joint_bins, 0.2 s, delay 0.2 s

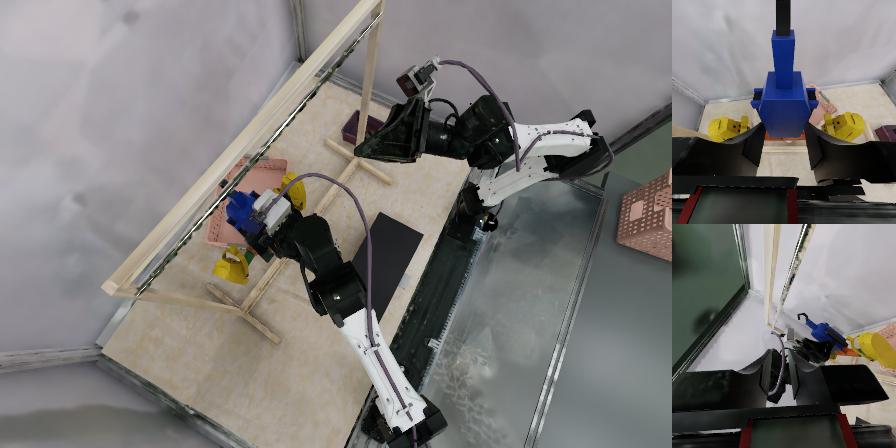R joints 37 65 73 11 8 63, 297 -73 516, 83 44 33, 46 -22 -86, 27. L joints -34 93 96 -19 -26 -5, 441 93 354, 96 -13 -23, -14 -99 -2, 62. Camera 206 209 1007, 14 -27 -95, -89 -46 0

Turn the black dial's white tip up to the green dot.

128 128 128 128 128 128 81 128 128 129 126 128 128 62
